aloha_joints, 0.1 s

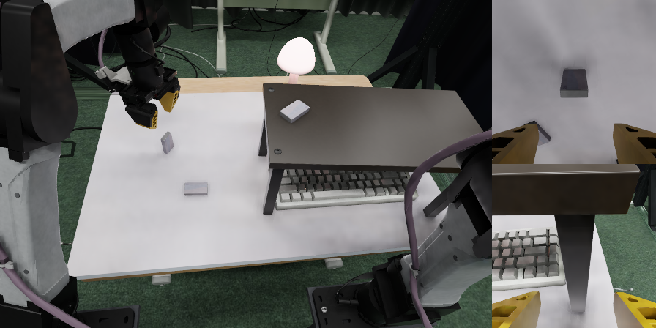R joints -96 78 36 -49 -65 -91, 132 -451 123, 91 -9 -41, -9 -100 0, 50. L joints -17 123 110 -78 5 -76, 393 119 111, -5 -8 -100, 86 -51 0, 51. Camera -86 13 558, 60 -12 -79, -11 -99 6
[-0.288, 2.155, 1.923, -1.363, 0.090, -1.320, 0.54, -1.674, 1.364, 0.627, -0.850, -1.137, -1.589, 0.54]

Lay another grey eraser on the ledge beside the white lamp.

[-0.288, 2.155, 1.917, -1.356, 0.090, -1.316, 0.53, -1.674, 1.364, 0.627, -0.850, -1.137, -1.589, 0.53]
